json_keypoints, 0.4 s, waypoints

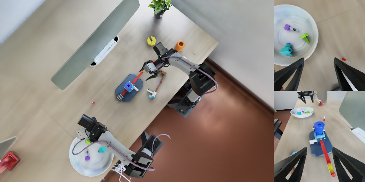R 341 -135 142, 24 87 -43, 97 -26 1, 63. L 365 332 155, 24 39 -89, 91 -40 7, 71. Camera 240 50 1176, 7 -7 -100, -75 -66 0
{"right": {"points": [313.0, -239.9, 193.7, 301.3, -124.6, 141.7, 381.7, -146.2, 142.4]}, "left": {"points": [336.9, 285.5, 261.7, 406.9, 313.7, 157.9, 323.5, 350.6, 151.9]}}

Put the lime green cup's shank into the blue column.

{"right": {"points": [313.4, -240.0, 194.0, 301.7, -124.7, 142.0, 382.0, -146.2, 142.8]}, "left": {"points": [343.3, 414.6, 208.3, 388.5, 435.7, 89.9, 296.9, 430.9, 89.6]}}
